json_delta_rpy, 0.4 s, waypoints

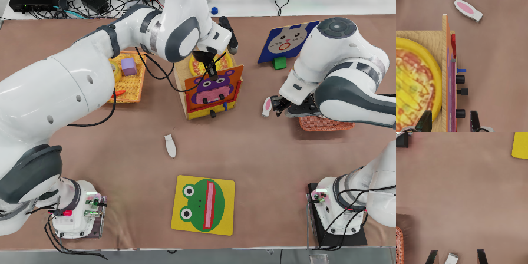R 244 -268 313, -7 -2 -100, -7 100 -1, 40. L 384 -26 340, 4 -26 -97, -97 -25 3, 39. Camera -98 23 1034, 35 0 -94, -1 -100 -1

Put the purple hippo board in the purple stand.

{"right": {"position": {"x": -0.1, "y": -0.1, "z": -0.2}, "rotation": {"roll": -0.1, "pitch": 0.0, "yaw": -0.1}}, "left": {"position": {"x": 9.3, "y": -6.1, "z": -23.3}, "rotation": {"roll": 0.2, "pitch": -1.5, "yaw": 0.5}}}
